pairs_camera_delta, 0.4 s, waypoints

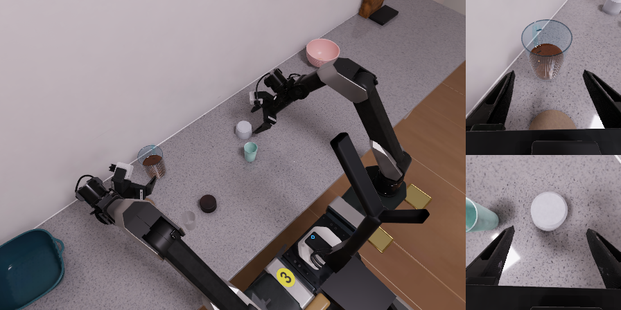R 84 -130 1215, -64 46 61, -7 -83 55, 94. L -296 66 1037, 25 -51 82, 96 24 -14, 93. Camera 1024, 0 -54 -84

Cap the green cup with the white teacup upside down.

R: position x=-40 y=+28 z=+37 rotation rx=+0.0 ry=+0.2 rz=+0.2 | L: grip=+1
